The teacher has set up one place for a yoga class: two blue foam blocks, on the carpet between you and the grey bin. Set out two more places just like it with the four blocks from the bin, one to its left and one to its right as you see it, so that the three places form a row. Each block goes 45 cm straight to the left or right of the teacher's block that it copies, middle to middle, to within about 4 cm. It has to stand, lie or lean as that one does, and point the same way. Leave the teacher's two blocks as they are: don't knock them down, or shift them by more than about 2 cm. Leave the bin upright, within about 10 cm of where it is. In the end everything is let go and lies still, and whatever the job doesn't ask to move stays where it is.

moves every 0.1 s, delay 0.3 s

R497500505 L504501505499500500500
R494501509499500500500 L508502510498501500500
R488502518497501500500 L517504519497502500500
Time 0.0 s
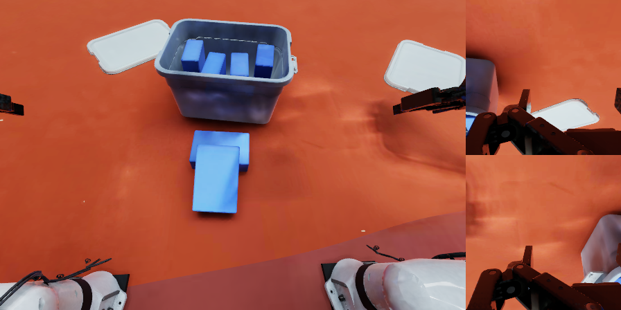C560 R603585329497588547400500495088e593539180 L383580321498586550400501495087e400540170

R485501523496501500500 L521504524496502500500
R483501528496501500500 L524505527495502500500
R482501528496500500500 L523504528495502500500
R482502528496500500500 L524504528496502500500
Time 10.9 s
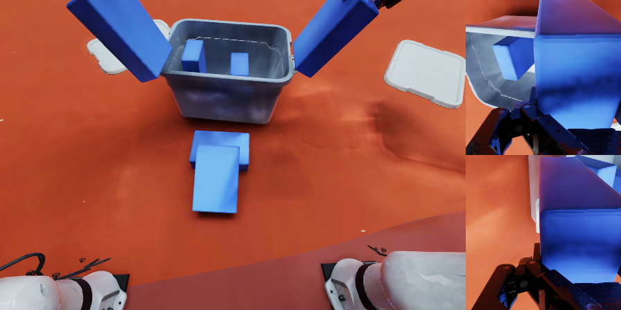C560 R582565401461586533410456508071e595515259 L420559392548585521412545517071e398517259

R518517482499499508490 L476513482498501493490
R517518482499499507490 L476515483498500493490
R515520483499499507490 L478518485498500493490
R513521483500499507490 L481521486498500493490
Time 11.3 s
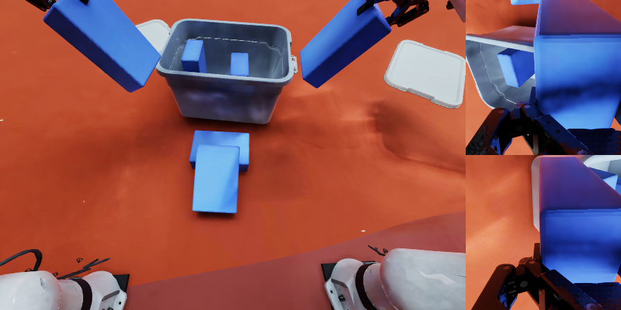C560 R590571393453583531414449508071e596514255 L409563384556581517417554516071e396516256

R512522485500498508490 L482524487498501493490
R513522486500499508490 L483524489498500493490
R511522486499499508490 L483524489498500493490
R510525487499499507490 L485526489499500492490
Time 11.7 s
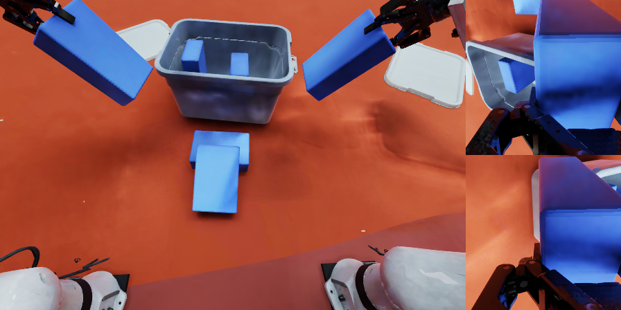C560 R597580387445578529420441508071e597514254 L400572378564576514423562513071e394516255

R510525487500498507490 L485527490499500492490
R511524488500499508490 L485528491499500493490
R510525487500499508490 L487528491498500493490
R508526487500499508490 L488527491499500493490
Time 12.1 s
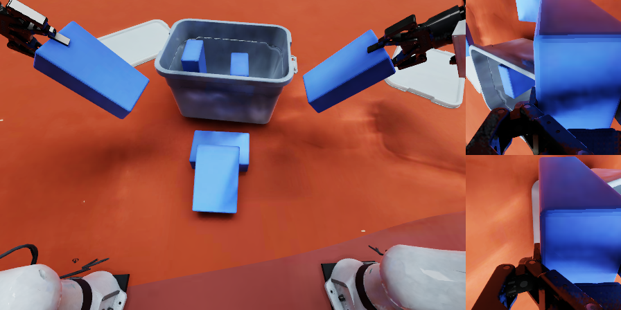C560 R602590381437572527426433507071e600514255 L392583373571569512430570511071e391517256

R507526488500499508490 L487528490499500492490
R507526489500500508490 L487528491499499493490
R508526489501500508490 L487528491499499493490
R506526489501500508490 L487528491500499493490
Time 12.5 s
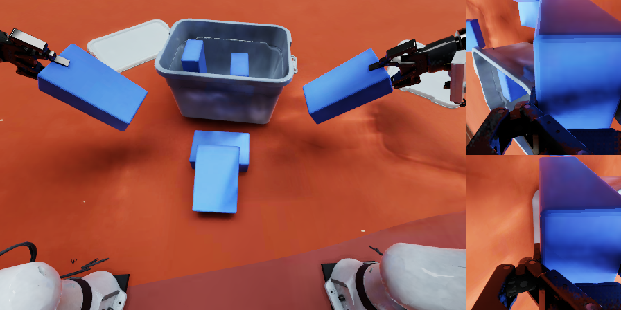C560 R606601376429565526434425507071e603515259 L386595369578562511437577508071e387519260

R506526488501499508490 L488527491500499492490
R507526489501499508490 L488528491500499493490
R507526489501500508490 L488528491500499493490
R507526489501501508490 L489528491500499493490
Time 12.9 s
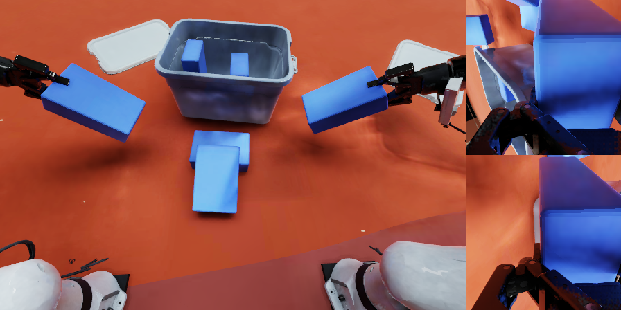C560 R609611372423558526441419506071e606517263 L381606366582556512444582506071e383521264

R506525489501501508490 L488528490500499493490
R506525489501500507490 L488528491500498493490
R507526489502500507490 L489527491500498493490
R507525489502500507490 L489528490500498493490
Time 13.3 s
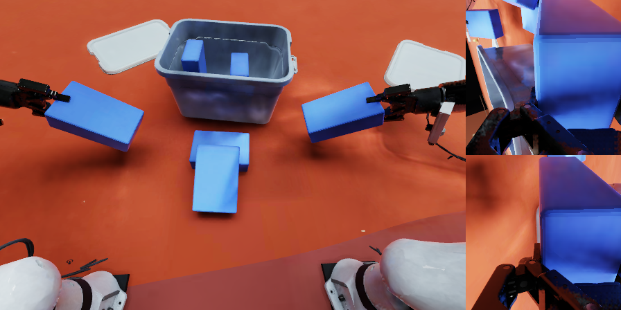C560 R612624367416548526452413505071e612521271 L375620361588546513453588504071e376527270

R507525489502501508490 L489529490500498493490
R507525489502501508490 L488528491501498493490
R506523491502501507490 L489525491501498494490
R503513495501500504490 L493515495501499496490
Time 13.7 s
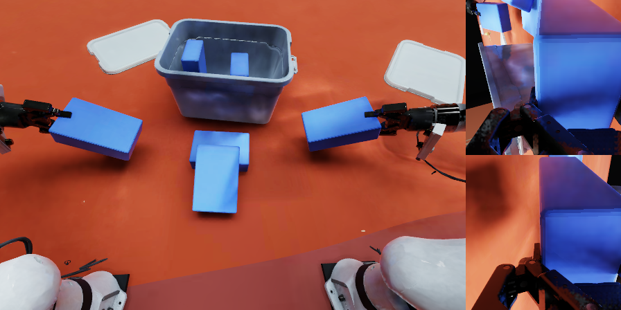C560 R615636362412539527460408504071e618526277 L370633357591538516461592502071e370533275

R502508497501500503490 L496511496501499497490
R501507496501500503490 L496510497500500497490
R502512494501501504490 L495514495500499496490
R502508496501501503490 L496508497501500497490
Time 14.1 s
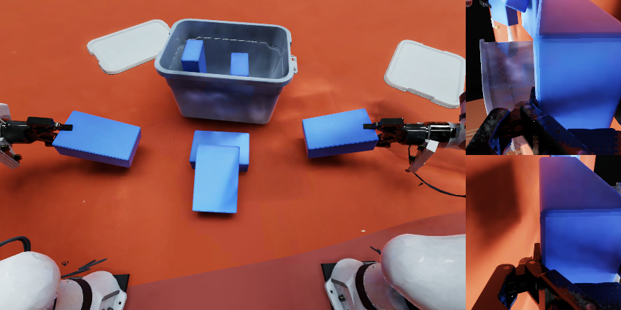C560 R617645358410532529467406503071e624532283 L366643353593532519467595502071e364539279

R501502499 L498503499501500498490
R500500499500500502490 L498502499500500498490
R500504497 L498506498
R501505496 L497507497500499498490
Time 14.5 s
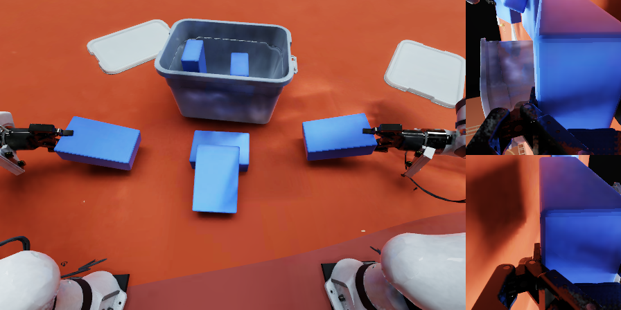C560 R618649357409529530470404502071e627535285 L365648352594528520471596501071e360543281

R501502498 L499502499
R500500498501500502490 L499501499501500498490
R500502498 L499503498
R500503498 L498504498
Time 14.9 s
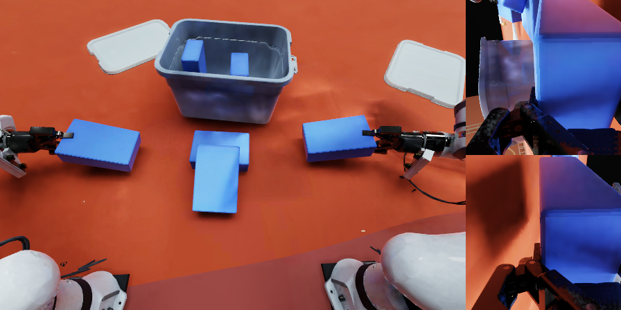C560 R619651356409528530472404502071e629536286 L364650351594527521472596501071e359545281

R500501499
R499497500 L501498501
R499497500 L501498501
R499497500 L501498500
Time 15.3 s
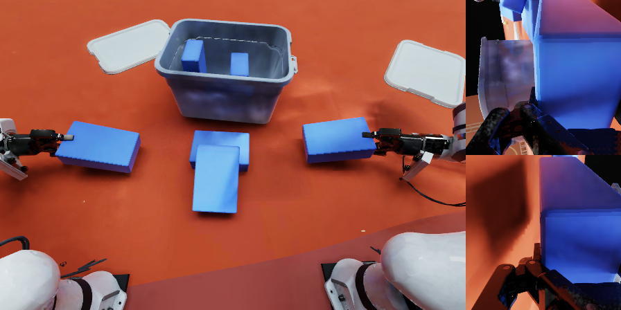C560 R619652355408526530473404501071e630538287 L363652350594526521474596501071e358547282

R499497500 L501498500
L501498500
hold
hold
hold
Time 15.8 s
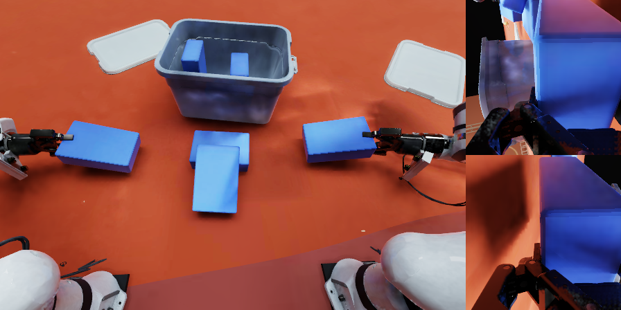C560 R619652355408526530473404501071e630538287 L363652350594525521474596501071e357547282

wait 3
R498507500500501501490 L500506501
R497513501 L500512501
R497518501 L500518501
R498517502 L500517501
R499509502 L500509502
R500507501 L500505502
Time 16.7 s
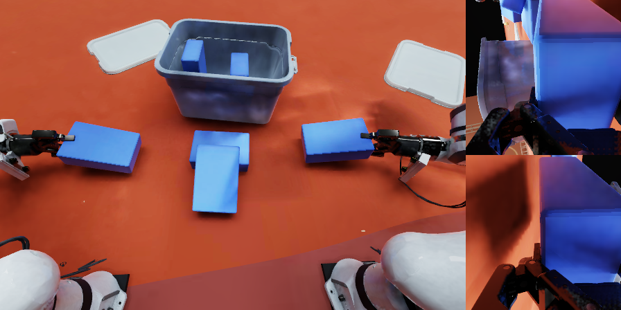C560 R618654355408525531474403502071e630539287 L363654350595525521474597501071e357548282

R500506500 L500505502
R500505500500500500517 L500506501500499500517
R500503501500500500517 L500504501500499499517
R501501501500500500517 L499501501500500500516
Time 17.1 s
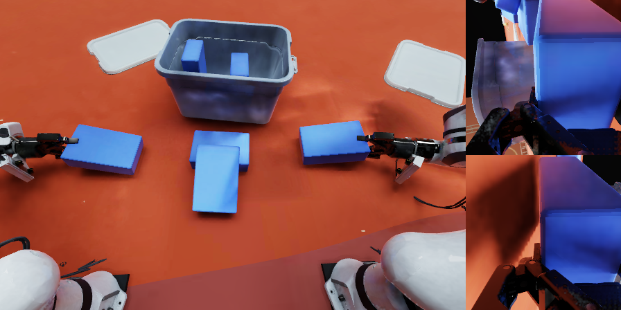C560 R617658355408525531474403502071e631541289 L363658350595525521474597501071e356550284

R501501501500500499512 L499501501500500500512
hold
L500502499
hold
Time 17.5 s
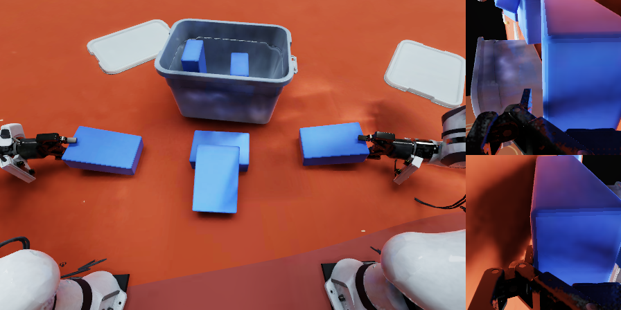C560 R617659355408525531475403502087e632541289 L363658351595524521475597501086e355551284

hold
hold
hold
hold
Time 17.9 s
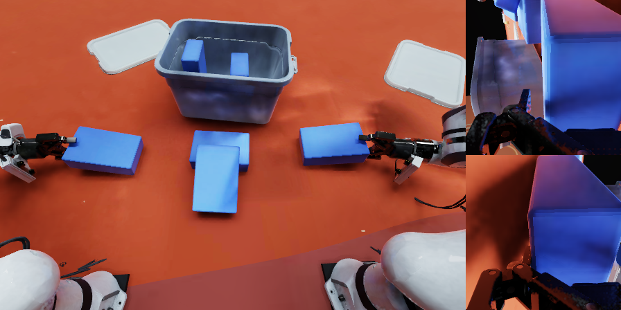C560 R617659356408525531474403502088e631541289 L363659351595524521475597501088e356551284

hold
R499503499500499496500 L501503500501500505500
R498505499499499491500 L503505500501500510500
R497505500499500486500 L505504500500500514500
R496503500499501485500 L505503499500500515500
R498504499499501486500 L502505499501500514500
R499505499499500487500 L501505499501500513500
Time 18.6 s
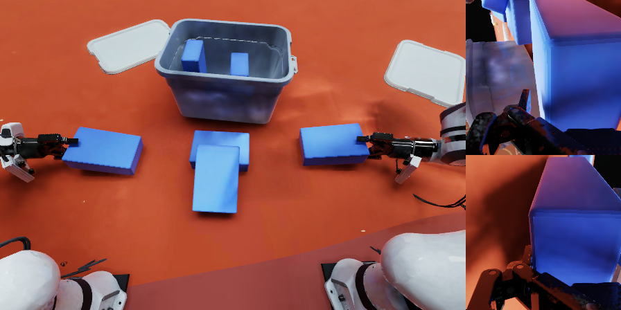C560 R617661355410531530468405502088e630540289 L363661351593530521468595502088e357549284

R502502500500500492500 L499502499500500508500
R503499500500500497500 L498499499500500503500
R505499499 L496500499
R506500499 L495501499500500498500
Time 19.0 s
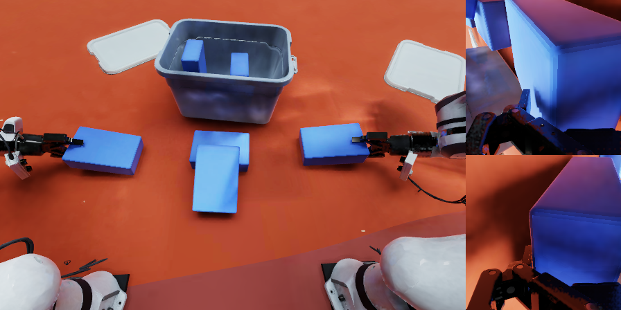C560 R617663355418549530450414503088e622532285 L364662351585548521450586503088e365540282

R503500500 L498500501
R501500501
hold
hold
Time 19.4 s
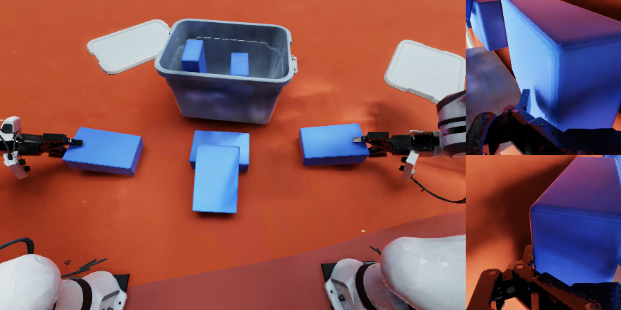C560 R618662355420551530447415503088e621531285 L363662350584550522448585503088e366540281

hold
R501504501500500502500 L499503500
R502509501 L498508500500500499500
R504512500 L497513500
R504511501 L496513501
R506503501500501497500 L493505502500499503500
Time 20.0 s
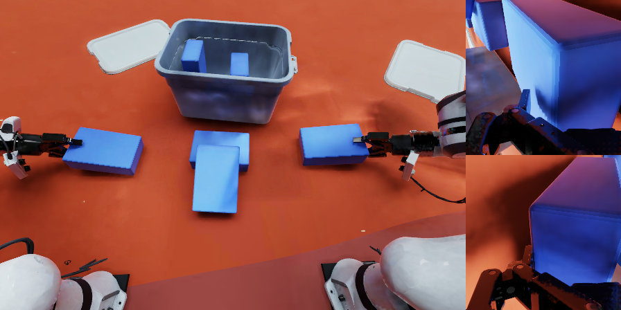C560 R618663355419551530448415503088e622532285 L363663351584550521448586503088e365540282

R509499501500501495500 L490498502500499505500
R511493499500500496500 L489493499500500504500
R510490496 L490492497
R513484496 L486486499
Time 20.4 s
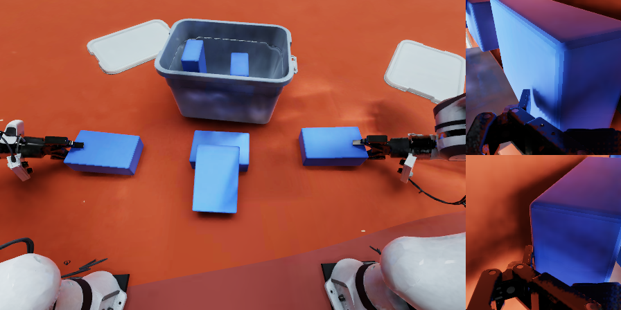C560 R621667355420552530447416503088e624535287 L360666351583551522447585503088e364543283

R516478498499500499500 L483479502500500502500
R511470504498498496500 L489472509499501504500
R504468510497497495500 L497471514498502506500
R493470515496496494500 L507474520498502506500
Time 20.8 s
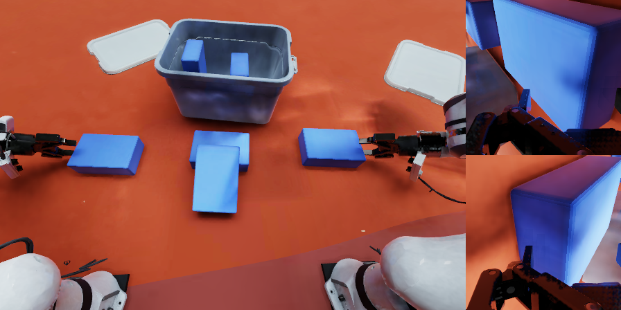C560 R625662355421554530445417503088e623532284 L355662351582553522445583503088e365540281

R489474516495496493500 L510478522498502507500
R485477516495497493500 L514481520499502506500
R482478517496497494500 L516482521499502506500
R481480517496497494500 L518483522499501506500
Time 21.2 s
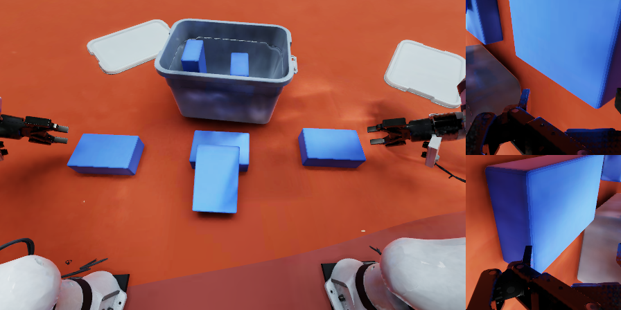C560 R626650359424560524439421504088e618527279 L355650357578560518439579503088e369535278

R480482517496497494500 L519484522498501506500
R478482518497497493500 L521485521499502506500
R478483517497498493500 L520486521499502506500
R478483517497498494500 L520486521499501506500
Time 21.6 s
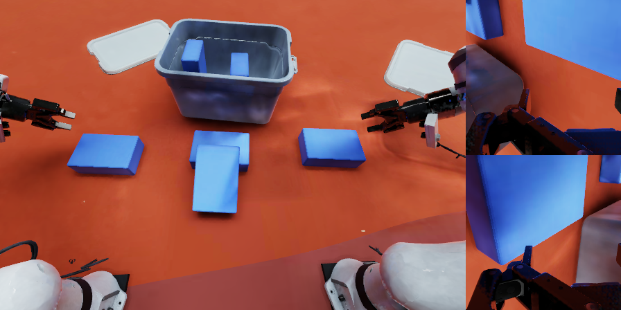C560 R618641366429568516432427505088e612523276 L362642366573567515432573504088e375531277

R477484517497498494500 L521486521499501506500
R477485517497498494500 L522487520500501506500
R476484516498498493500 L522487520500501506500
R476483516498498493500 L523487520500501506500
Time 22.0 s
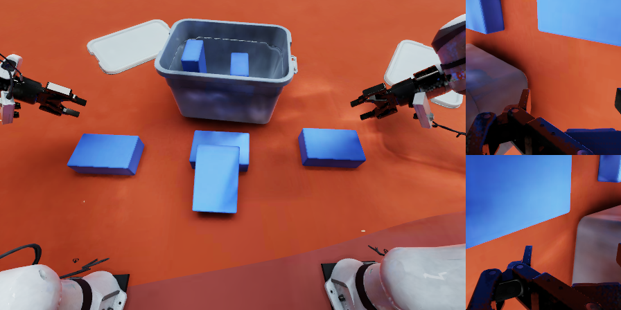C560 R609633374434575511425434505088e606521275 L371635375568573512426568505088e381529277

R476484516498498493500 L523487521500501506500
R476485516498499494500 L523488521500500506500
R476486516498499494500 L522488520500500506500
R476486516499499493500 L523487519500500506500
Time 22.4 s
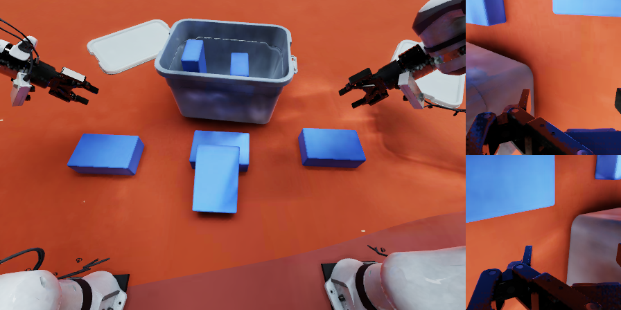C560 R599627380441581506419441504088e602520274 L381629383561578511421561506088e386527277

R475486517499499493500 L524487520501500506500
R474486517499499493500 L524488520501500506500
R475487516499499494500 L524488520501500506500
R475486516499499494500 L523488519501500506500
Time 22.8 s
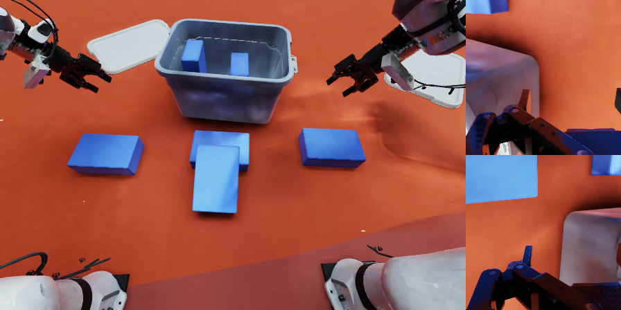C560 R588621387449586503414449503088e599521275 L391623392555583511416554507088e391527277

R474486515500499493500 L524488520501500506500
R474486516500499493500 L524489520502500506500
R473487516500500493500 L525489521502500506500
R474488516500500493500 L525490520502500506500
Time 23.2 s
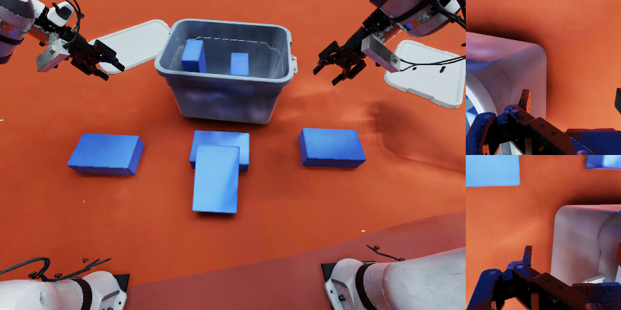C560 R577615393457590501410457502088e596521277 L402617399548587512412547508088e395527278

R473488515500500493500 L525490520502500506500
R471488515501500493500 L525490520502499506500
R472489515501500493500 L525491520502499506500
R472491515501500493500 L526491520503499506500
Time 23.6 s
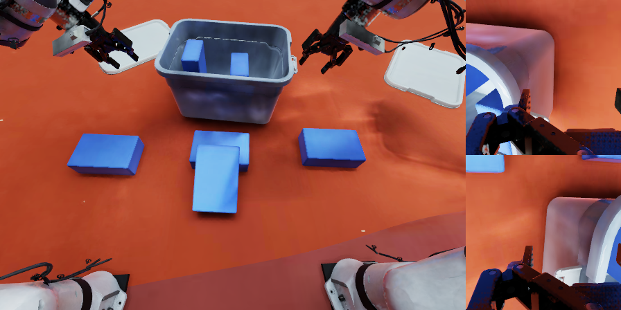C560 R566609400466594502406466501088e592523281 L413612407540590515409539510088e399528280

R471492514501500493500 L527492521503499506500
R470494515501501494500 L527493520504499506500
R470495514502501494500 L527493520504499506500
R470498515502501494500 L527495520504499506500
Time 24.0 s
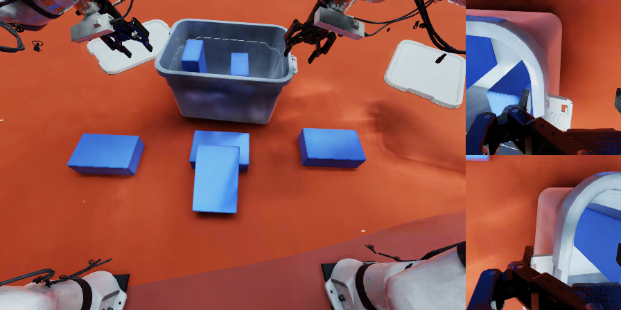C560 R554605405475597503403475500088e587526285 L424608415532593519405531511088e404531283

R469500514502501494500 L526495520504499507500
R468504513502501494500 L527496521504499507500
R470505513502501495500 L528497520504499507500
R470506513503501495500 L527499521505498506500
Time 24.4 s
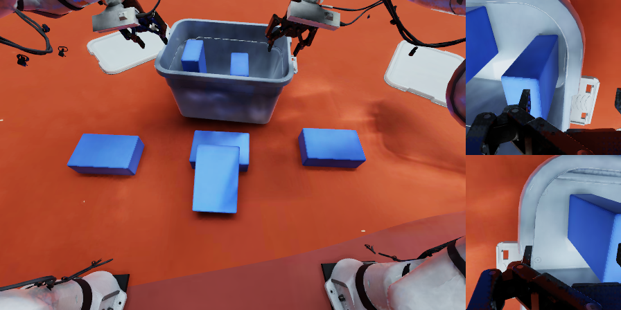C560 R543604410483598506402483500088e582530289 L434605421525594523403523511088e409534286

R470507513503501495500 L527501522506498506500
R470509512503501495500 L526506522506498506500
R472509511503501496500 L523509521505498506500
R484504508502501497500 L513507515503498504500
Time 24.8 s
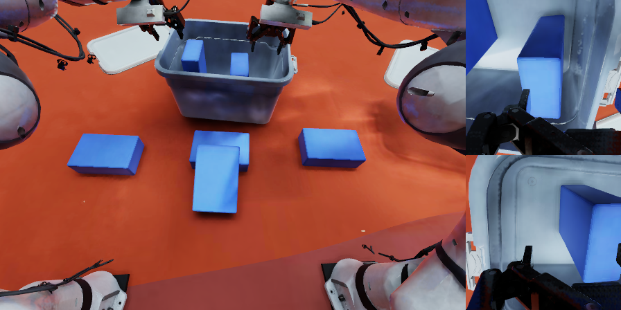C560 R528607416491599509400491501088e574538296 L447603430515594531401512511088e416541292

R487504506502500498500 L508508512503499503500
R488503505502500498500 L506509510503499503500
R485505506 L509512511503499502500
R490504504 L507509508
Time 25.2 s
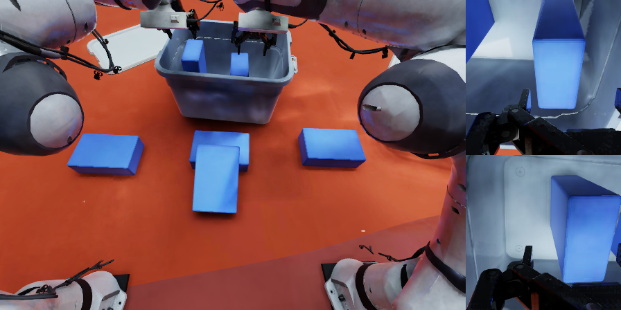C560 R518610419496599513400496501088e568545300 L456606437508593537401505509088e422548296

R495501504501501499500 L501505506501499501500
R495500503 L501504505
R491502502502501499500 L504508505501499502500
R493504503 L504509506
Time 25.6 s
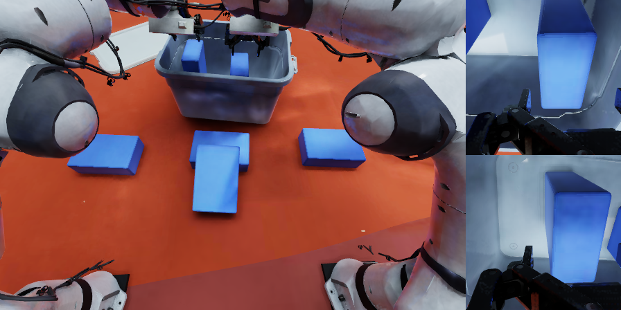C560 R513612421498599514400498501088e565549302 L458609440506592540400503508088e424552298

R497501503 L502505504
R497501503501500499500 L501503503501500501500
R494501502 L501505504
R494502501 L502506504
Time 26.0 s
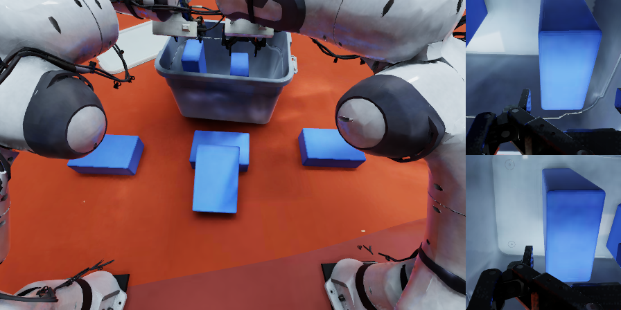C560 R511613421499599516400499502088e563551302 L460612442504591541400501507088e425555299

R497501501 L501504503
R501499502
hold
hold
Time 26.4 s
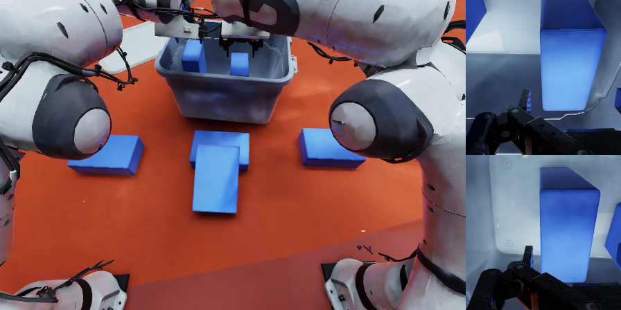C560 R509614422500599517400500502088e562553303 L460613443503591541400500507088e426557300

hold
hold
hold
hold
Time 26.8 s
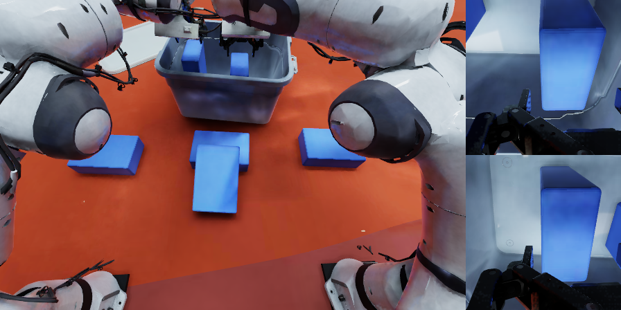C560 R509613422500599517400500502088e562553303 L460613443503591541400500507088e426557300

hold
R499512501 L501513503
R499524503500501500500 L502525506501500500500
R499531504 L502530508
R500525503 L501524506
R500516500501501500500 L500514503
R500509500 L500508502
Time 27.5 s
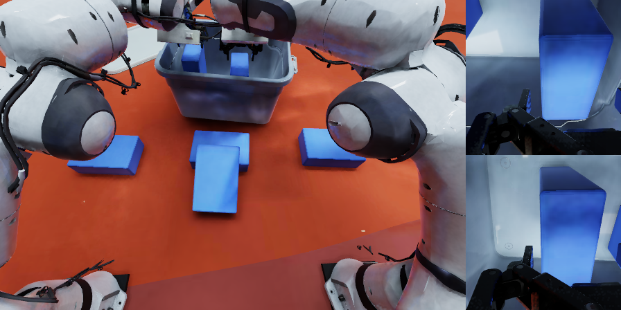C560 R509620423500599517400500502088e562554304 L460620444503591542400500507088e426559301

R501508500 L501509502
R501507500 L501508502
R500509500 L501508502
R500509500 L501507502
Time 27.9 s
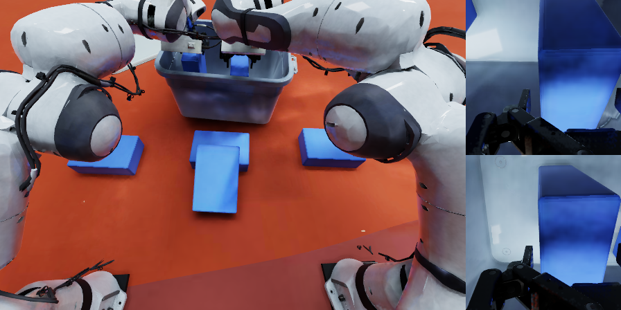C560 R508627424500598517400500503088e562555304 L460626446503591542400499507088e426563303

R500507500 L501507502
R500506500 L501506501
R500506500500500499460 L501505501500499499460
R500506501500500499460 L501504501500499499460
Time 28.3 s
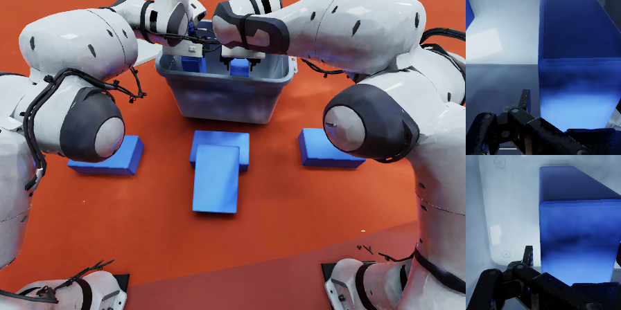C560 R509630424500599517400500503088e561556304 L460630446502591542400499507088e427564304

R500503501500500500460 L501502501500500500460
R500500500500500500460 L501501501500500500460
R500500499500500500460 L500501500500500500460
R500500499500500500460 L500501500500500500460
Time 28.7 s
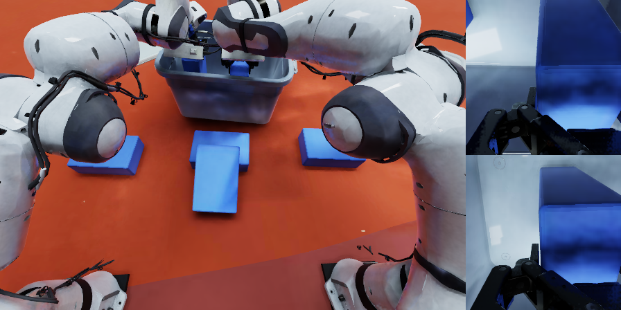C560 R509632424501599517400500503074e561557305 L460632447502591542400500506073e427565304

R500500499500500500460 L500501500500500500460
R500494500 L500494500
R500488500 L500488500
R500476499 L500474499
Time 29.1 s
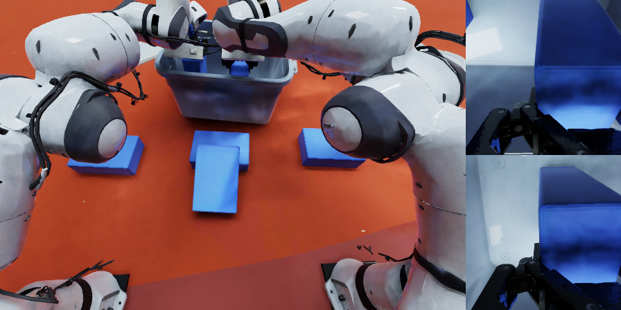C560 R509632424501599517400500503071e561557305 L461632447502591542400500507071e427565304

R501468499 L499463498
R504457497500501499490 L499451493
R507450495501502499490 L500445489500499501490
R512445493501504498490 L500443484500498501490
R514446491501505498490 L500444481500497502490
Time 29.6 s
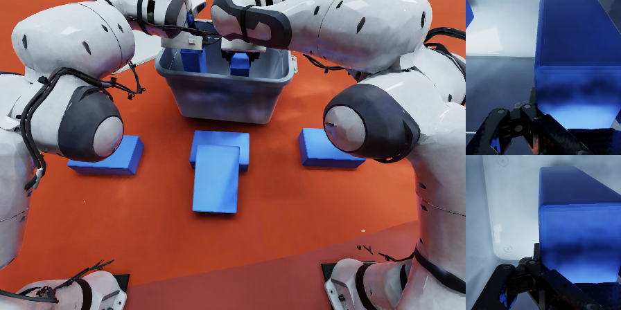C560 R509622424501598517400500504071e562555304 L461621447503590543400500506071e426562303

R517449490501505497490 L498447479500496502490
R517451490502505497490 L497447478501495502490
R519450488502506497490 L496447474501495502490
R520450488503507498490 L496448472501495502490
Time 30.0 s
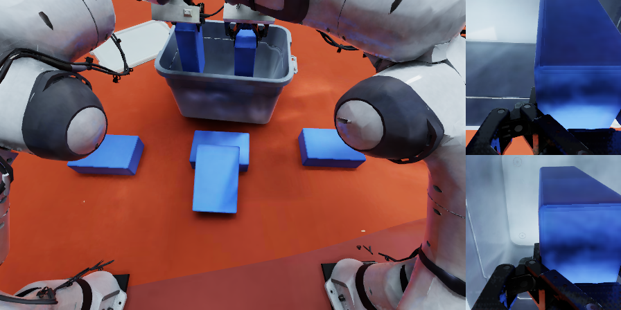C560 R514600421504598519400502509071e563549301 L461598441500590543400498504071e426552297

R522453487503507497490 L496454472500495501490
R522456486502507497490 L496458474500494501490
R520464485501506497490 L493467476500494502490
R518468488502506498490 L492471476500494502490
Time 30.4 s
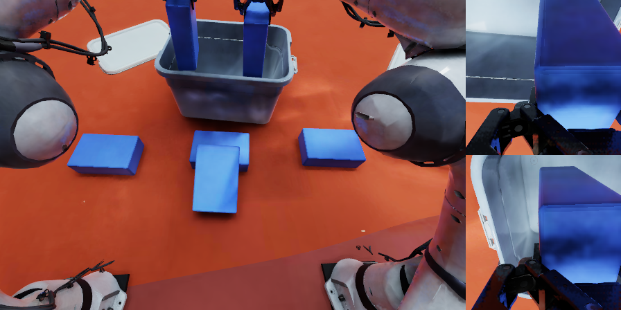C560 R522580417509597522402505518071e565543297 L460576430495589545400496497071e426541289

R520474486501506497490 L485479475499493504490
R520477482499507497490 L478483474498492506490
R520481481498507497490 L477486475498492506490
R520485481497507497490 L477490476498492506490
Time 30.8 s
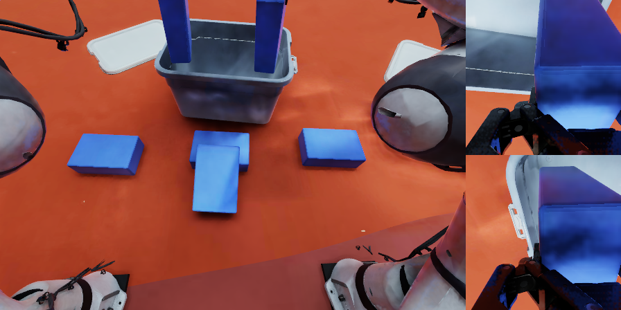C560 R530565411514596523404508527071e567538293 L457563421489589544401494488071e425534282

R522489478496508497490 L473494476497491508490
R523494475495508497490 L472499476497490508490
R523496475495508497490 L473500476497490508490
R523501475494509496490 L473504476496491507490
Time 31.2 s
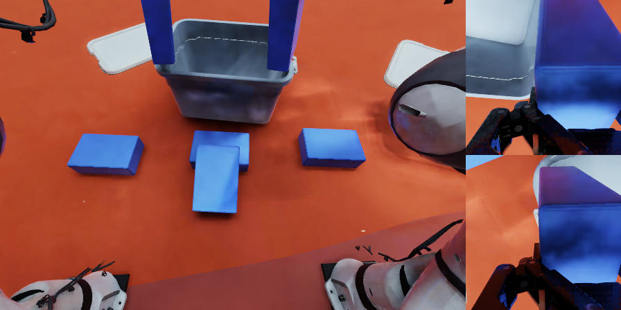C560 R538558403520596517408513536071e569534289 L447558411476589539404485477071e424529275

R523503476493509496490 L473507476495490507490
R522507476493509496490 L476512477495490506490
R522508476493509497490 L478515477495490506490
R521513478493509497490 L479518477495491505490
